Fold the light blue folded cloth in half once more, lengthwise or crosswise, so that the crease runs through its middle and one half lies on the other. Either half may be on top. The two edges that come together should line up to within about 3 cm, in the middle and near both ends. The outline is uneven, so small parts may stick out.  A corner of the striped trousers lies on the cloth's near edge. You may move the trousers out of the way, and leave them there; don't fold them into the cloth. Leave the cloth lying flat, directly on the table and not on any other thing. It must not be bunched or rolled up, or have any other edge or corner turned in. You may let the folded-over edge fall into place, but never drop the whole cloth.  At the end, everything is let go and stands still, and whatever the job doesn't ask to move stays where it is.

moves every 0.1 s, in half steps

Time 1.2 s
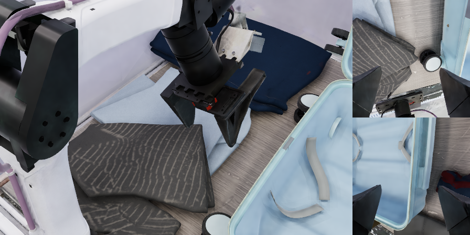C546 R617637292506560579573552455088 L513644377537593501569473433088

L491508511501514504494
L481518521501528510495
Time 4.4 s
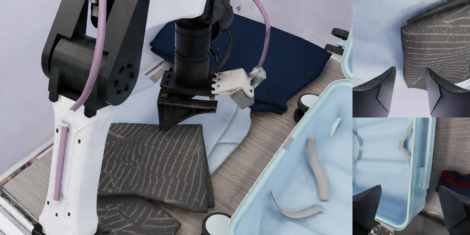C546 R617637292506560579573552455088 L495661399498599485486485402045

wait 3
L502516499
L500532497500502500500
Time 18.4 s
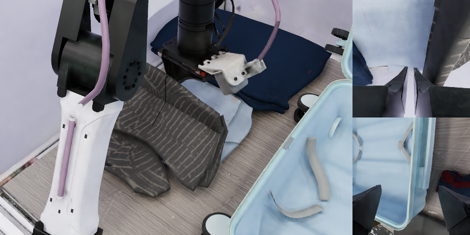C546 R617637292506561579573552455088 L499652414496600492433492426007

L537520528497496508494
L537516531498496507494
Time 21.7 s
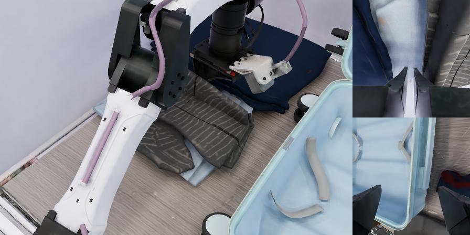C546 R617637292506561579573552455088 L510663424493599491434489426007

L443466454514500488494
L441460461521500482494
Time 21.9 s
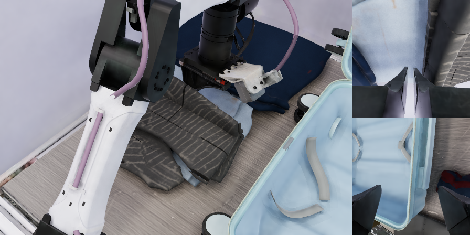C546 R617637292506561579573552455088 L504661416492599489435486425007

L458470488524502479494
L462478493527504479494
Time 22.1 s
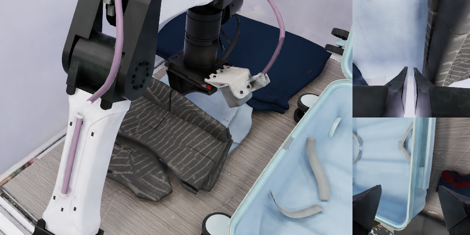C546 R617637292506561579573552455088 L499659412494599491436490424007

L462486490527506479494
L466492487524506482494
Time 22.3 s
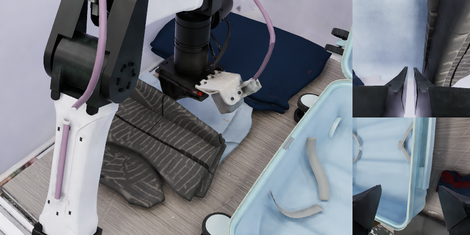C546 R617637292506561579573552455088 L495660409496600493436492424007

L462486483526506481494
L464484483529506478494
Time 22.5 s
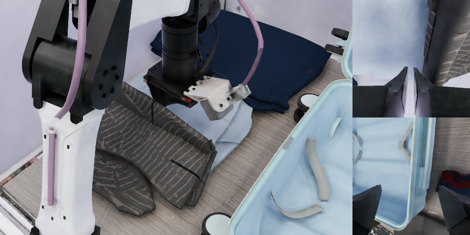C546 R617637292506561579573552455088 L491659405499600496436496423007

L471490485527506479494
L466490476526506481494
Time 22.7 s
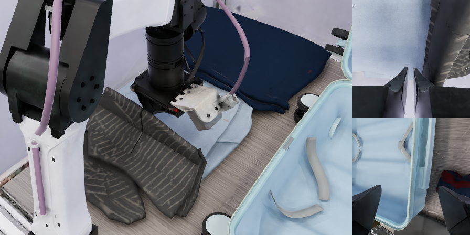C546 R617637292506561579573552455088 L487659401501600499436500423007

L468492478528506481494
L472498477524506482494
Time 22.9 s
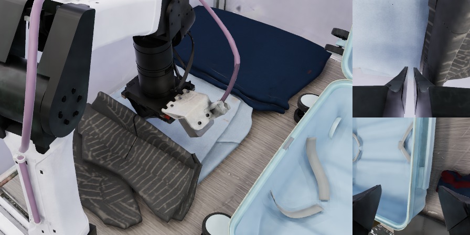C546 R617637292506561579573552455088 L484659397505600503436506423007

L468502472526506481494
L473504481527506479494
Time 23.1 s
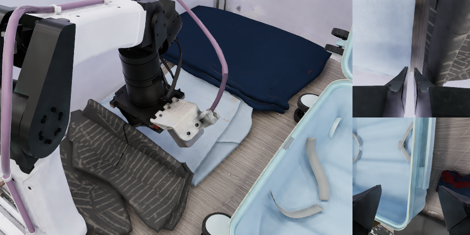C546 R617637292506561579573552455088 L480659393507599507437510423007

L480508486526506481494
L484508490527506479494
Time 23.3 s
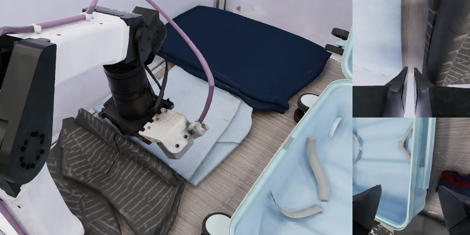C546 R617637292506561579573552455088 L477660390510599510437514423007

L493510501529508478494
L495514504529508478494
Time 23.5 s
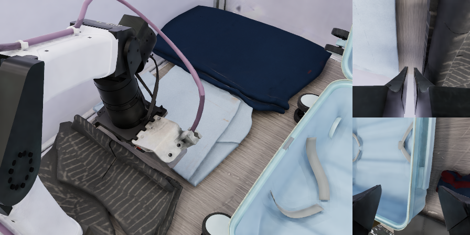C546 R617637292506561579573552455088 L475661387514598514438520424007

L502506512525506484494
L506504516524508485494
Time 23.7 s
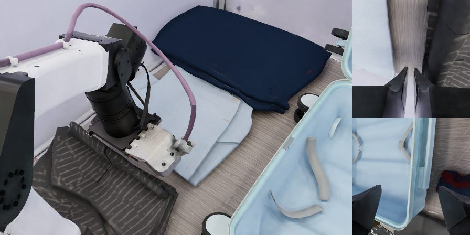C546 R617637292506561579573552455088 L474662386516597516438523425007

L508502519524506485494
L504504517524506485494
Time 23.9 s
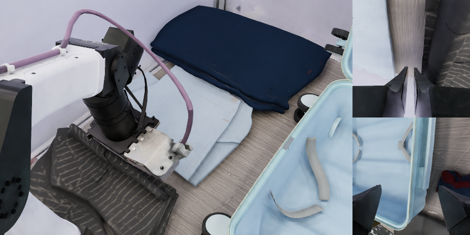C546 R617637292506561579573552455088 L474663385518597518439526425007

L502502514524506485494
L502502514524506485494
